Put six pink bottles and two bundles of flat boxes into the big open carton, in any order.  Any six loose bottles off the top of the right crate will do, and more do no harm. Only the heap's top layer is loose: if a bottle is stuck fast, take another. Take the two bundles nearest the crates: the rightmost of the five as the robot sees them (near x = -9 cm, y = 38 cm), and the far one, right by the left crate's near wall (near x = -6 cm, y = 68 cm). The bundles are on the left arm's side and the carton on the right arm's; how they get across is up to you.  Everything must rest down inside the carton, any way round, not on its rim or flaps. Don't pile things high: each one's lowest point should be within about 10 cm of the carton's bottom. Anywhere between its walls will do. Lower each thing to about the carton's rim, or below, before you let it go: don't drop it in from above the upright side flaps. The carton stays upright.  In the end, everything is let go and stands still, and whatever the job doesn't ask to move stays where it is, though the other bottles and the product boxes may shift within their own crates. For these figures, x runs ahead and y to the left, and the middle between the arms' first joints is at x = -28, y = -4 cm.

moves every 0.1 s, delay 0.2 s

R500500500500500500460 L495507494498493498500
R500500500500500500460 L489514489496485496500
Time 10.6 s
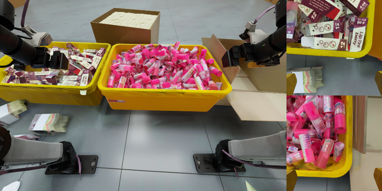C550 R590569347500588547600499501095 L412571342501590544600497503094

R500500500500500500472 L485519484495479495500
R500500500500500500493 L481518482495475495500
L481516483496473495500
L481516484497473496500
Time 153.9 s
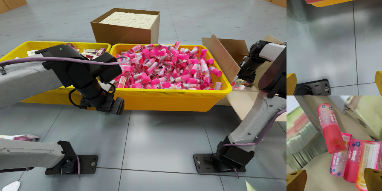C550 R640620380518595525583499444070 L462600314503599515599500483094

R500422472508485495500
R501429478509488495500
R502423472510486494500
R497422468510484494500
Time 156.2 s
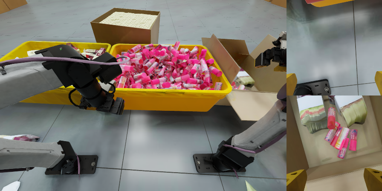C550 R639583361512590541596500472070 L462600314503599515599500483094

R501504501
R501504501
R501504500
R500502500
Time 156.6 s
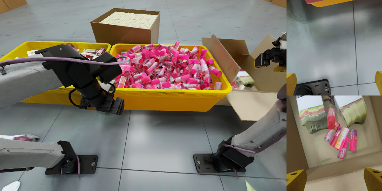C550 R639583361512591541596500472070 L462600314503599515599500483094

hold
hold
hold
hold
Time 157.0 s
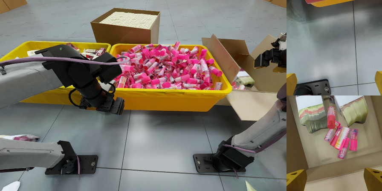C550 R640584361511591540596501472070 L462600314503599515599500483094

hold
hold
hold
hold
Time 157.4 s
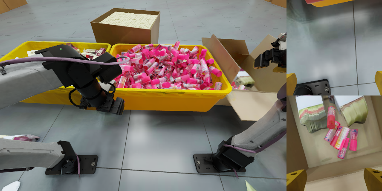C550 R640584361511591540596501472070 L462600314503599515599500483094

hold
hold
hold
hold
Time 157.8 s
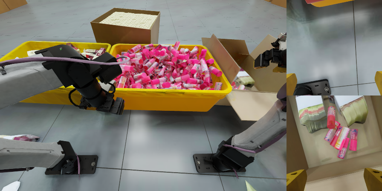C550 R640584361511591540596500472070 L462600314503599515599500483094

hold
hold
hold
hold
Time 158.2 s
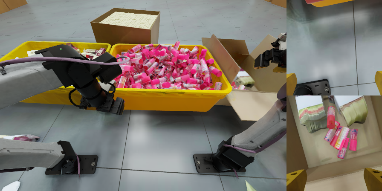C550 R640584361512591540596500472070 L462600314503599515599500483094

done
